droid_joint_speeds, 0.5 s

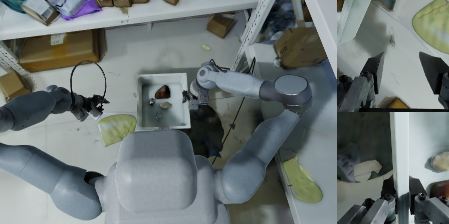R joints 29 47 -94 94 -25 31 -33, 443 -127 259, 1 30 -95, 2 95 30, 12. L joints -74 -41 149 -110 0 -18 6, 420 253 347, 23 -40 -89, -54 71 -46, 45. Camera -40 -23 1554, 32 -1 -95, -7 -100 -1

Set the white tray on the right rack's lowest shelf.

[0.33, -0.83, -0.10, 0.57, 0.20, -0.25, -0.35, 1.00, -0.22, 0.34, 0.19, -0.04, 0.04, 0.06, 0.09, 0.56]
